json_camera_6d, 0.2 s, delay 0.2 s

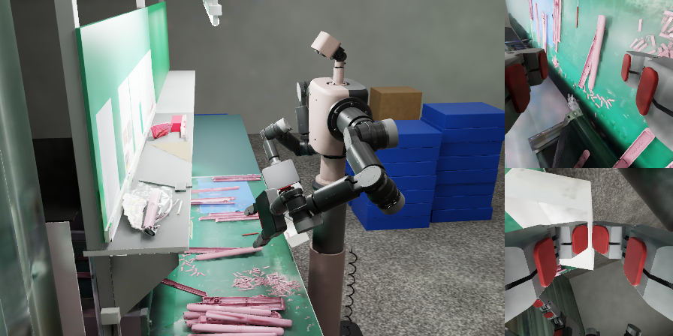R 188 217 2012, 31 87 -39, 93 -37 -7, 9. L 4 225 1792, -28 35 89, 23 93 -29, 106. Camera 1027, 0 -94 -34
{"right": {"position": [0.188, 0.217, 2.012], "rotation": [0.203, 0.335, 0.920, 0.928, -0.366, -0.072], "gripper": 0.009}, "left": {"position": [0.004, 0.225, 1.792], "rotation": [0.934, -0.122, 0.337, 0.228, 0.928, -0.294], "gripper": 0.106}}

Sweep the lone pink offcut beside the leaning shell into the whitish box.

{"right": {"position": [0.185, 0.211, 2.013], "rotation": [0.198, 0.338, 0.920, 0.931, -0.358, -0.069], "gripper": 0.009}, "left": {"position": [0.004, 0.225, 1.791], "rotation": [0.934, -0.122, 0.336, 0.227, 0.929, -0.294], "gripper": 0.106}}
